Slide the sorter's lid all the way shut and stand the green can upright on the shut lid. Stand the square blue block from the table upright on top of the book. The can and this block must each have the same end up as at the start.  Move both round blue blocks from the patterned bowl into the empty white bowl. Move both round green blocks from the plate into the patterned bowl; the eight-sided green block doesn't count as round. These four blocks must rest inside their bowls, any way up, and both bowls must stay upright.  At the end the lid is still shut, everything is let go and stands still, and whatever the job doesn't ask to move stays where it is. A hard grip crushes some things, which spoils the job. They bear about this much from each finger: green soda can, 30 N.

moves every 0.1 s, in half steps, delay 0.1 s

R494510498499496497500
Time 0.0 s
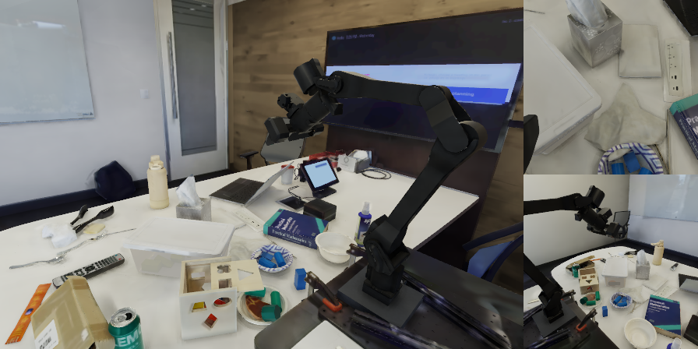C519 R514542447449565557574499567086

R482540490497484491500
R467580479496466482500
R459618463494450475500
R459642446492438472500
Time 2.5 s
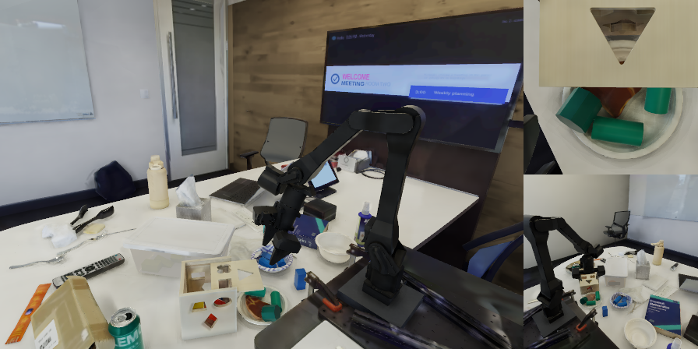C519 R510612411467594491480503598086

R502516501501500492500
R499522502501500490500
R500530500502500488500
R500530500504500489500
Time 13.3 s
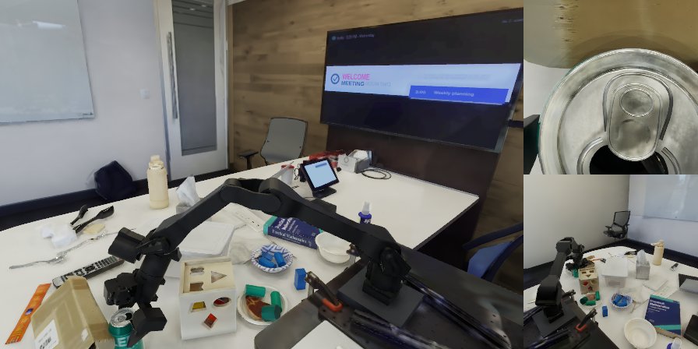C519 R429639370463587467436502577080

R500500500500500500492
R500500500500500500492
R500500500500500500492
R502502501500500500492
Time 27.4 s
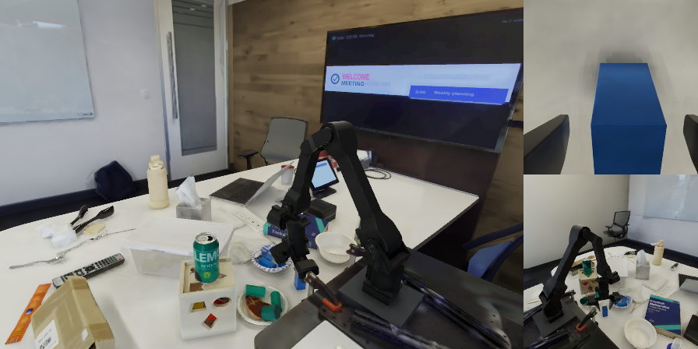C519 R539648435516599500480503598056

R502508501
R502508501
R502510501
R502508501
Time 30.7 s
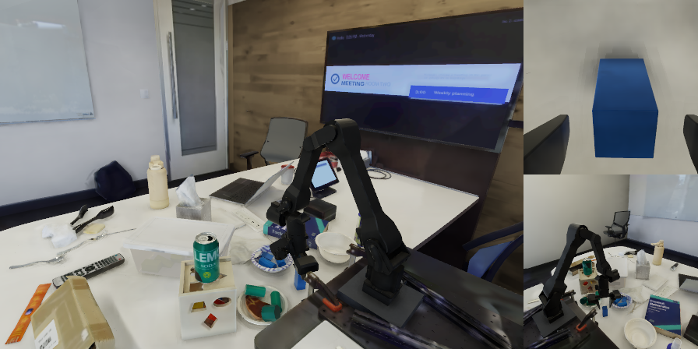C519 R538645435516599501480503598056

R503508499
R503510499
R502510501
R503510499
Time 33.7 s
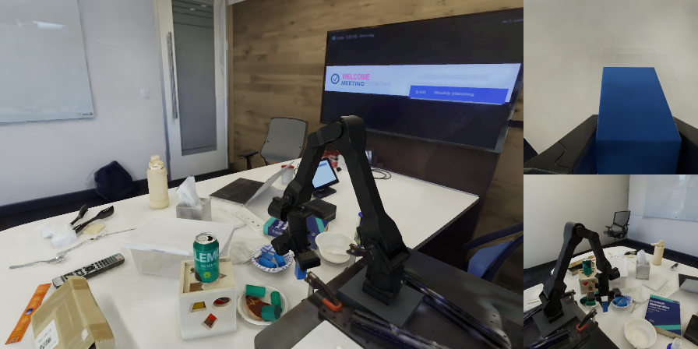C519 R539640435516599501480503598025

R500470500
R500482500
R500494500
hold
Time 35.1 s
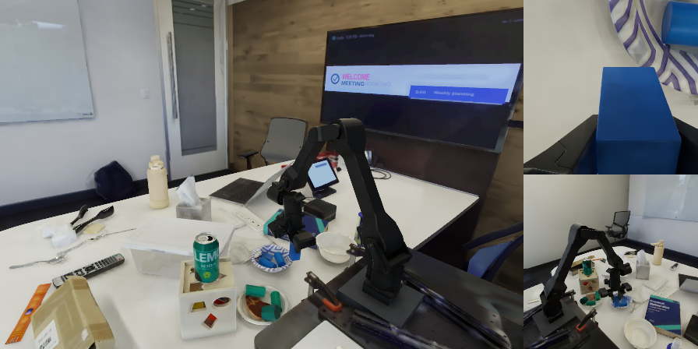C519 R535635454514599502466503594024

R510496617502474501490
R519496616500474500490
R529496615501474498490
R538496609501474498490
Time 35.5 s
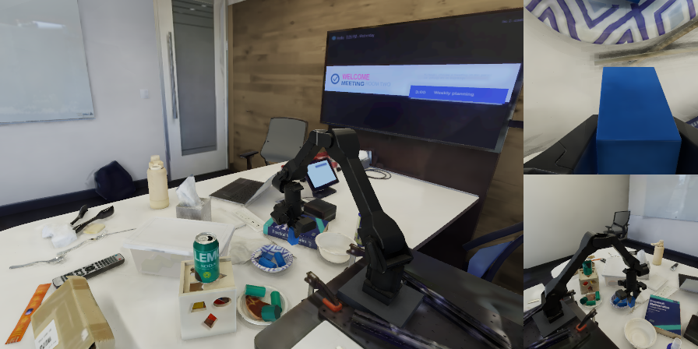C519 R538635477512599505450502587024

R544498601503474499490
R548500592503476499490
R550502578501478498490
R546500566501482498490
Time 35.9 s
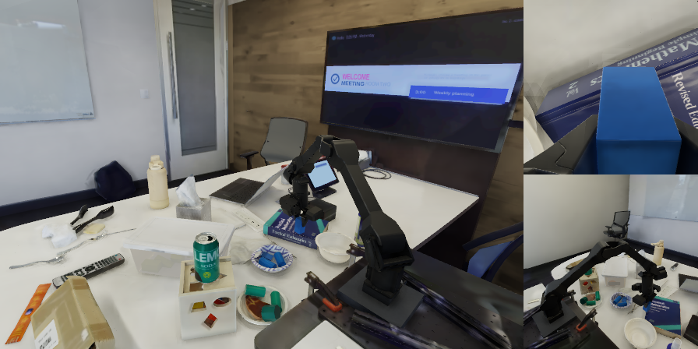C519 R547635497511599508436501577024

R538500551501486498490
R530500535501490498490
R519500519501492498490
R508502507
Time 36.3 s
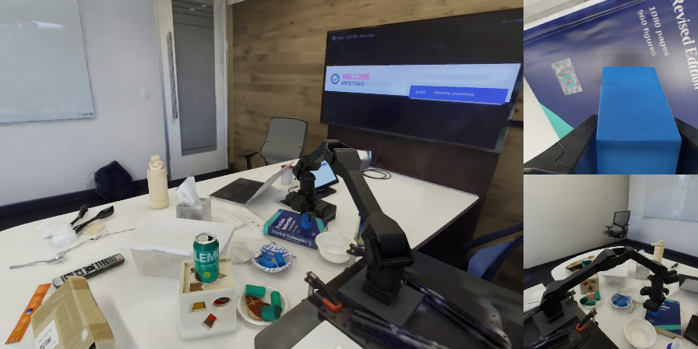C519 R554635506511599509429502571024

hold
hold
hold
hold
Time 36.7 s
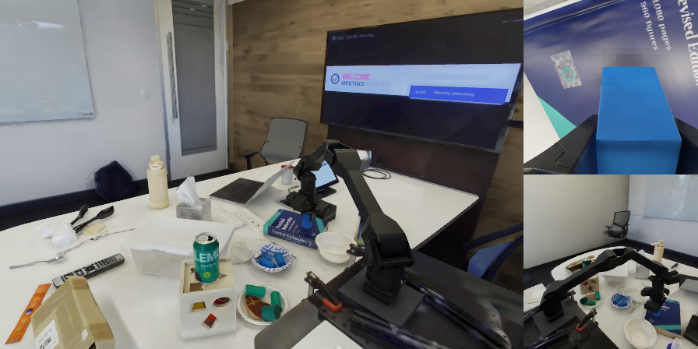C519 R554635506511599509428502569024

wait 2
R500504500
R499506502
R498508499
R501512498
R502510501
R501508498
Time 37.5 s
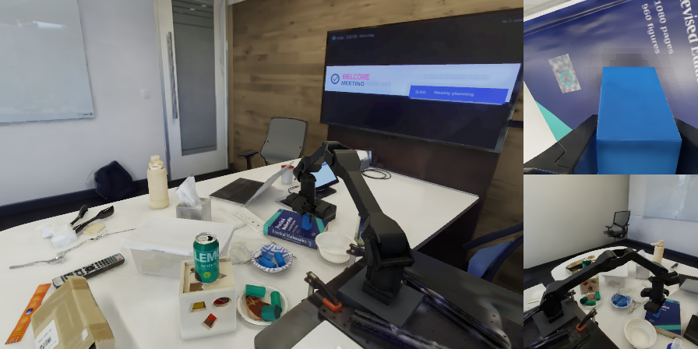C519 R554637506511599509428502569024

R500506500
R501510498
R500510500
R500510500
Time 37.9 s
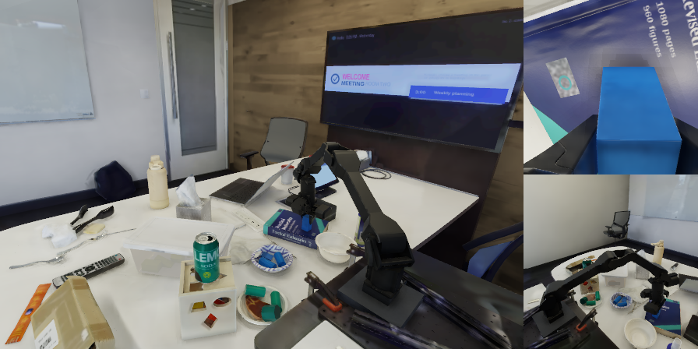C519 R554638506511599509428502569024

R500510500
R500508500
R501506498
R499506497
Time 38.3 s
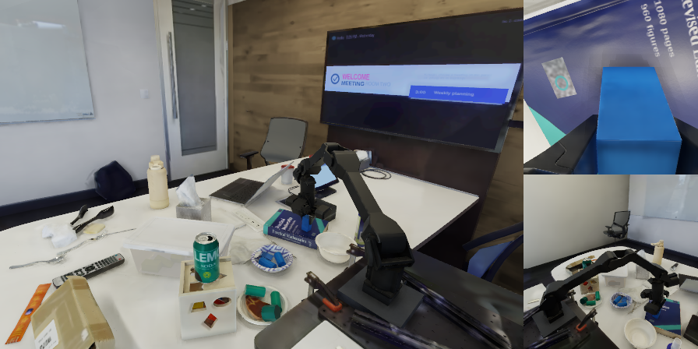C519 R554639507511599510428501569024

R501504498
R501504498
R501506496
R501504496
R501504498
R501504498
R501504498
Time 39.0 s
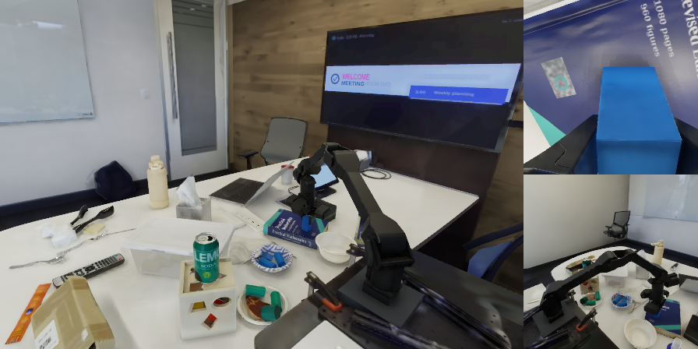C519 R554639507511599510428501569024

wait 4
R500502500500500500529
R498502499500500500529
R501504498500500500526
R500498500500500500505
R499494504
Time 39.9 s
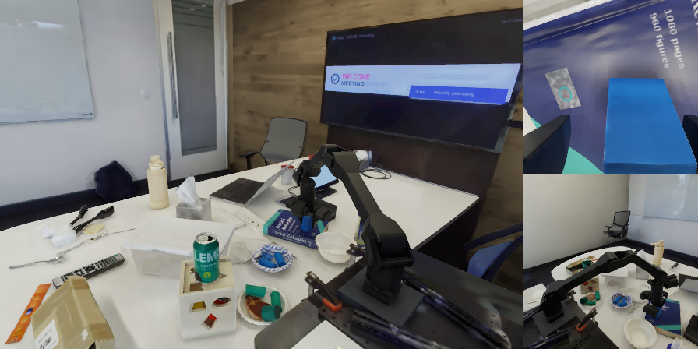C519 R554641506512599509428503569053

R497494503
hold
hold
R504488501
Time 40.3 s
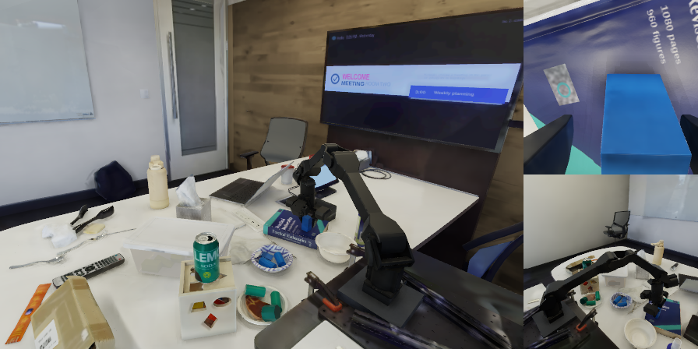C519 R554640506512599509428502569052

R500476500
R502468501
R500468500
R500476500
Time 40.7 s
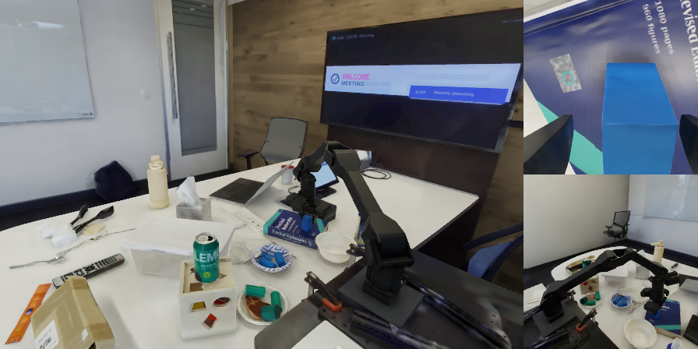C519 R554636506512599509428502569052

R498476499
R500474500
R500470500
R500468500
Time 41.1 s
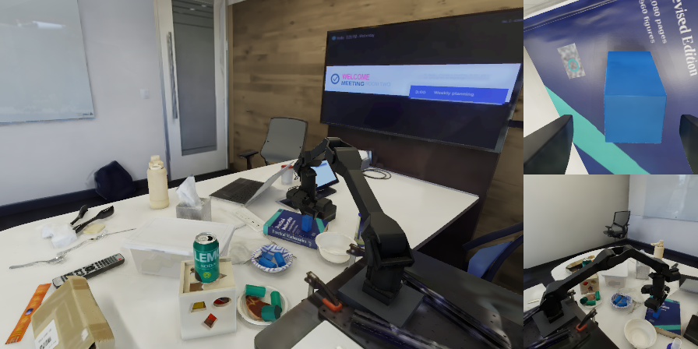C519 R554630506512599509428502569052

R500474500
R500486500
hold
hold
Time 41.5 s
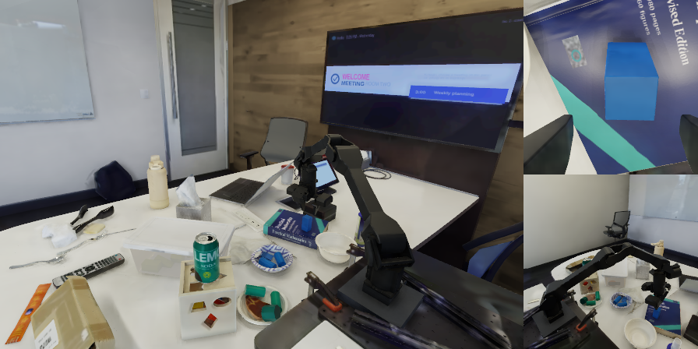C519 R554626507512599509428502569052

hold
R486504491498492499500
R447520462491472495500
R402536426485446489500
R377548388480422483500
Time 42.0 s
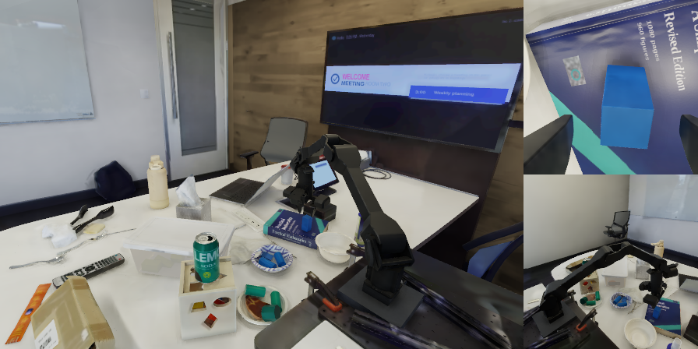C519 R548629502512599507420506560052

R375550362479410480500
R392550348479410480500
R418542353479416480500
R446532377482430484500
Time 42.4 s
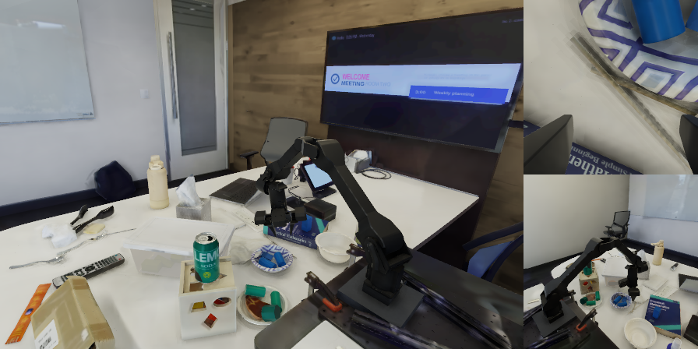C519 R525638474521598502402521502052

R473518424490456491500
R491506470497482495500
hold
hold
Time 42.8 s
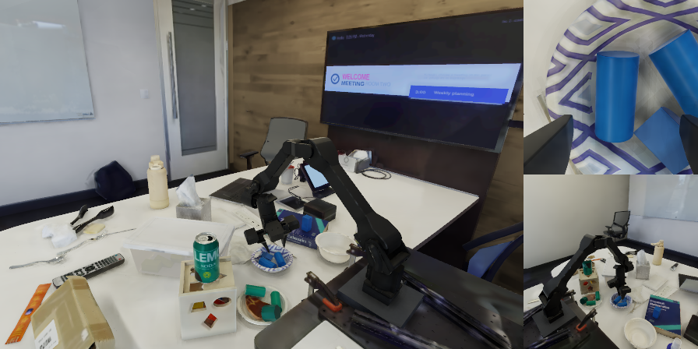C519 R520641461526597503407526474052

hold
hold
R504512501508498501484
R508522503515496501484
R510524501517494499500
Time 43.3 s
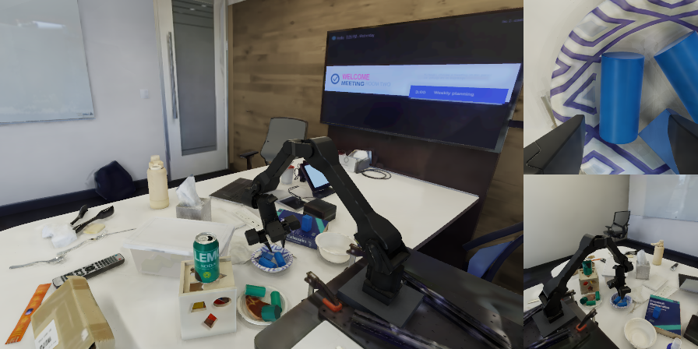C519 R521642461526596506407527475035

R506520500513494500506
R506520500508496501500
R504518501508498501500
R506516500507498498500
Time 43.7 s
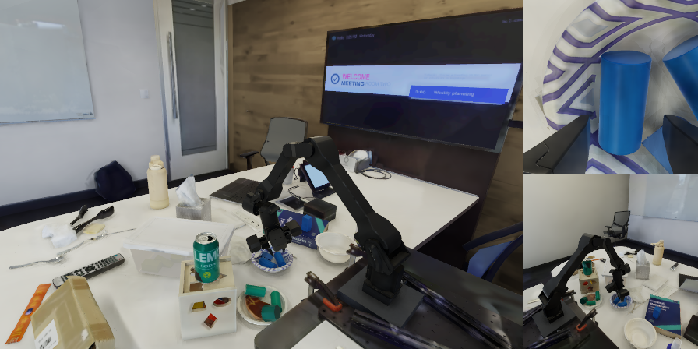C519 R522646462526596515408529474035

R504514501
R504514501
R503514503
R503512503
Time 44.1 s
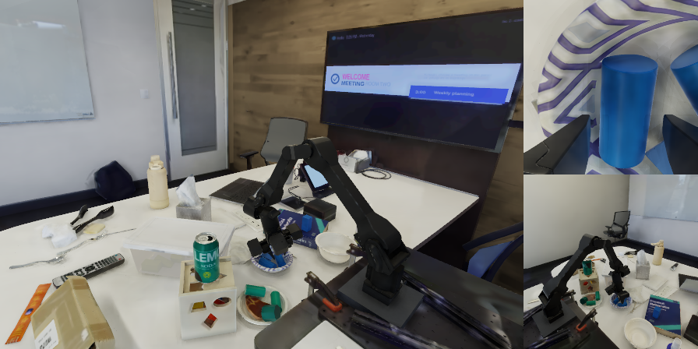C519 R523649462526595517408530474035

R504510501
R501508503
R503508499
R502508501
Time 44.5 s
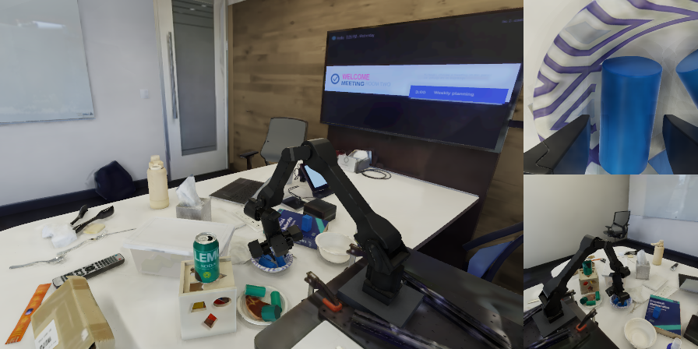C519 R524650462526595517408530474035

R501508503
R501510503
R501508503
R502508501
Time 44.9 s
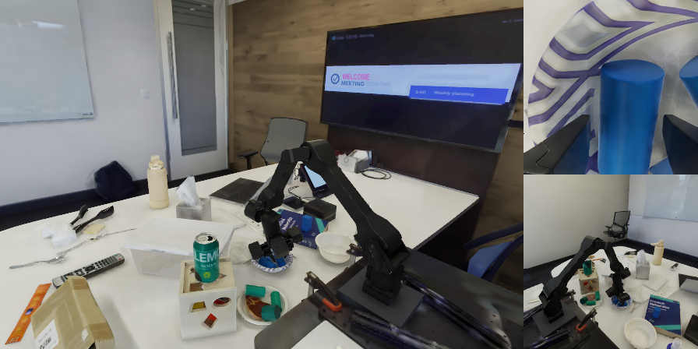C519 R524652463526595517408530474035

R501510503
R504510501
R501508503
R502506501
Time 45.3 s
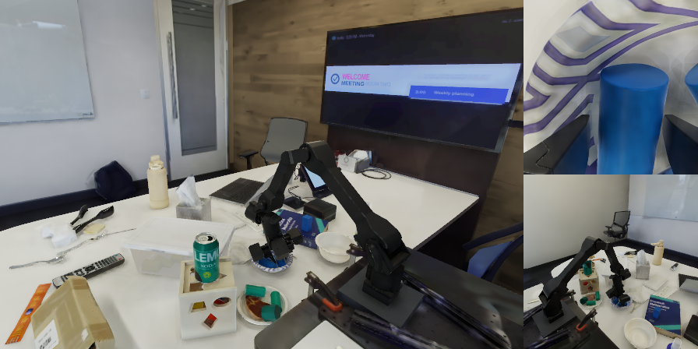C519 R524654463526595517408530474035

hold
hold
hold
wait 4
R500500500500500500465
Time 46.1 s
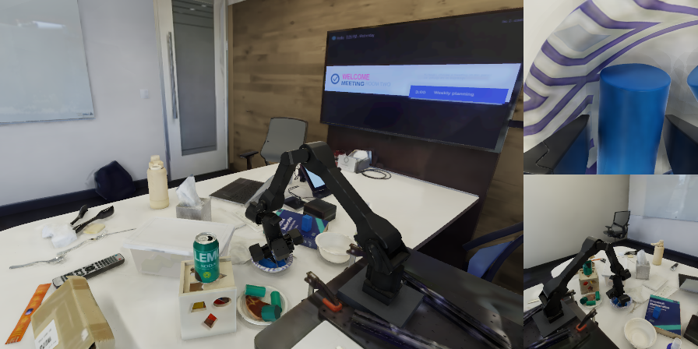C519 R524654463526595517408530474035

R500500500500500500465
R502500501500500500476
R500500500500500500477
R498500499500500500477
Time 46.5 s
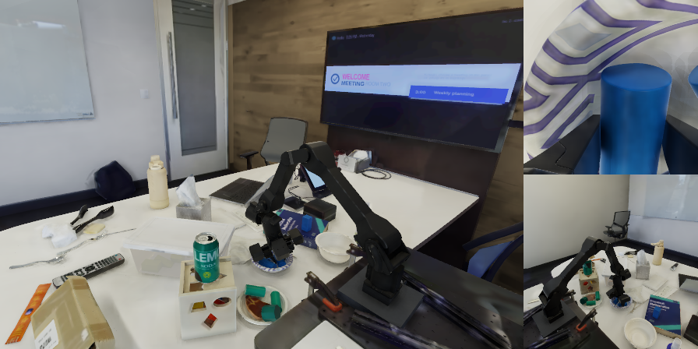C519 R525654463526595517408530474024

R498500499499500502477
R500488500
R501476498
R502468501
R503470499
R500480500
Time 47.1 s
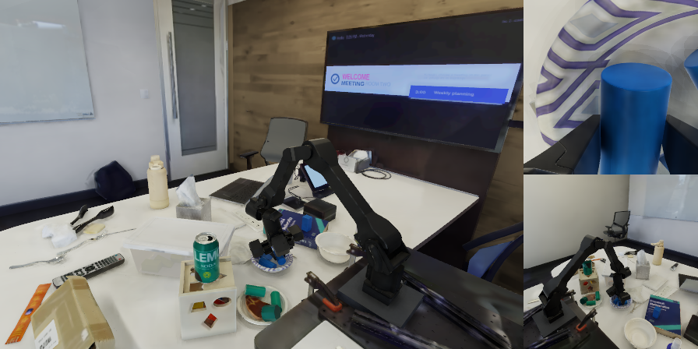C519 R524650463525595517408529474024

R500480500
R501476498
R501470498
R503470499
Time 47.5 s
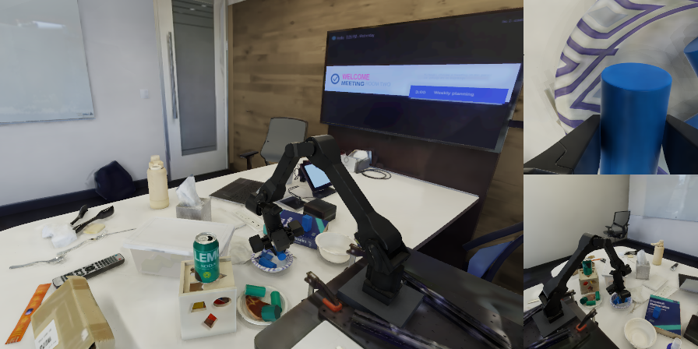C519 R524645463525595517408529474024

R502480501
R500492500
hold
hold
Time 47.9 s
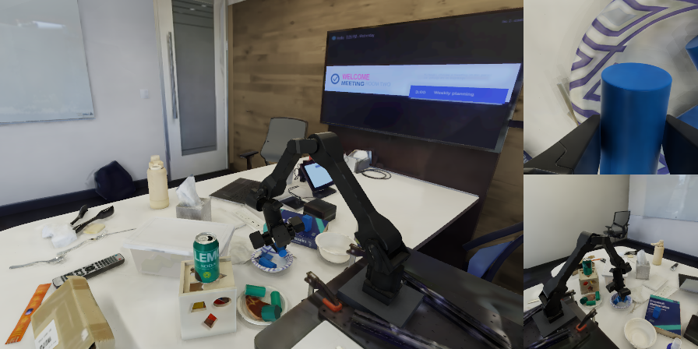C519 R524642463526595517408529474024

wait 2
R510498508501508503490
R538496525500530506490
R574490543499558515490
R607484559502582520490
R634482561501596523490
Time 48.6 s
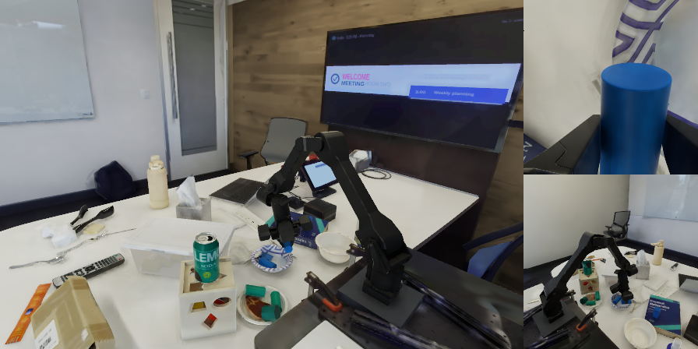C519 R534641469523597511403523500024

R643478558503602524490
R647476547505600523490
R633480531504590520490
R606484518503572518490
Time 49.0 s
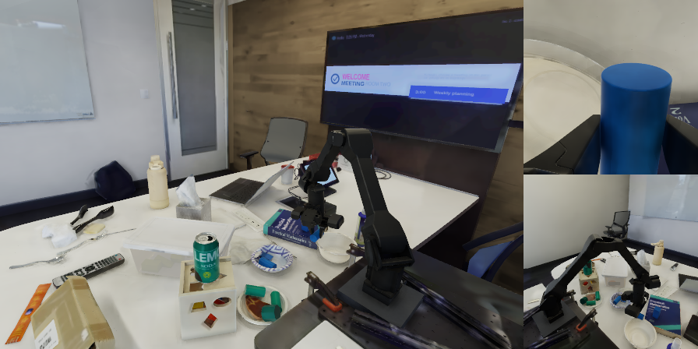C519 R562637479513599500424510564024

R565488509503546511490
R525494502501518504490
hold
hold
